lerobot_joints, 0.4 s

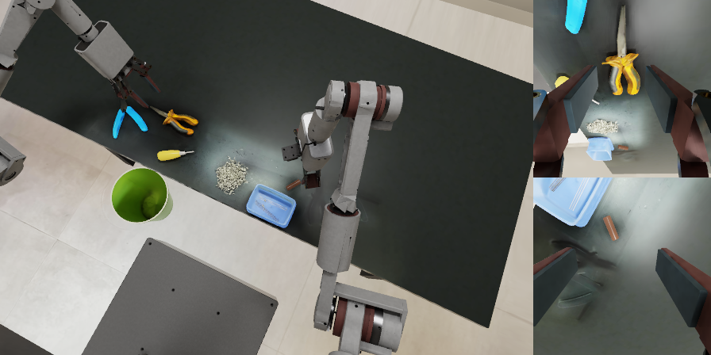R joints 150 -93 -105 -67 16 124 -105, 551 -168 130, 1 3 -100, 83 56 3, 68. L joints -124 -82 111 -89 -42 110 -117, 569 263 97, -4 -37 -93, 100 -9 -1, 42. Camera 310 -190 831, 25 12 -96, 42 -91 0
{"right_j1.pos": 150.0, "right_j2.pos": -93.3, "right_j3.pos": -105.0, "right_j4.pos": -66.7, "right_j5.pos": 15.9, "right_j6.pos": 123.8, "right_j7.pos": -104.5, "right_grip.pos": 86, "left_j1.pos": -124.1, "left_j2.pos": -82.0, "left_j3.pos": 110.7, "left_j4.pos": -89.2, "left_j5.pos": -42.4, "left_j6.pos": 110.0, "left_j7.pos": -117.5, "left_grip.pos": 54}

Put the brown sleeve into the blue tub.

{"right_j1.pos": 144.3, "right_j2.pos": -92.4, "right_j3.pos": -109.7, "right_j4.pos": -64.8, "right_j5.pos": 16.6, "right_j6.pos": 116.5, "right_j7.pos": -122.4, "right_grip.pos": 89, "left_j1.pos": -124.1, "left_j2.pos": -82.0, "left_j3.pos": 110.6, "left_j4.pos": -89.2, "left_j5.pos": -42.4, "left_j6.pos": 110.0, "left_j7.pos": -117.5, "left_grip.pos": 57}
